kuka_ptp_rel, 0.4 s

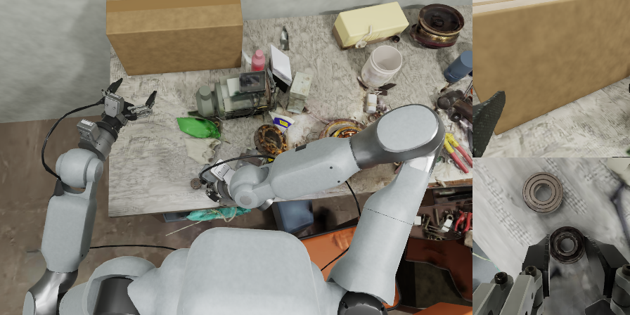R joints -134 -74 86 125 131 -19 38, 299 100 16, 19 33 -92, 87 -50 0, 33. L joints 77 -48 -50 -120 -45 32 12, 538 319 182, 92 -28 -26, -29 -96 0, 100. Camera 57 22 1093, 30 1 -95, 8 -100 2

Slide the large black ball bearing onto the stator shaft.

R: PTP_REL {A1 1.59, A2 0.50, A3 2.71, A4 0.24, A5 2.82, A6 -1.89, A7 0.37}
R: GRIP(48.3)
